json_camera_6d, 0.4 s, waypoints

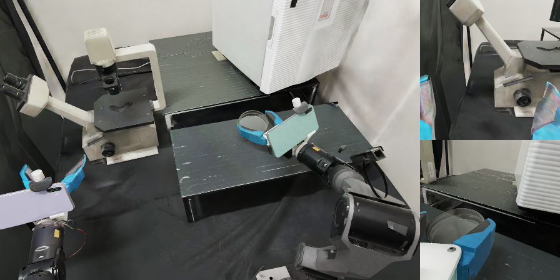R 137 -57 836, -52 -51 69, 83 -49 27, 91. L -405 57 717, -28 -66 69, 96 -22 18, 109. Camera 776, -1 -66 -75
{"right": {"position": [0.137, -0.057, 0.836], "rotation": [-0.197, -0.709, -0.677, 0.832, -0.486, 0.267], "gripper": 0.091}, "left": {"position": [-0.405, 0.057, 0.717], "rotation": [-0.029, -0.715, -0.699, 0.959, -0.216, 0.182], "gripper": 0.109}}

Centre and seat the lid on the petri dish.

{"right": {"position": [0.134, -0.049, 0.839], "rotation": [-0.196, -0.696, -0.691, 0.750, -0.560, 0.352], "gripper": 0.123}, "left": {"position": [-0.413, 0.053, 0.710], "rotation": [-0.023, -0.697, -0.717, 0.953, -0.232, 0.194], "gripper": 0.109}}
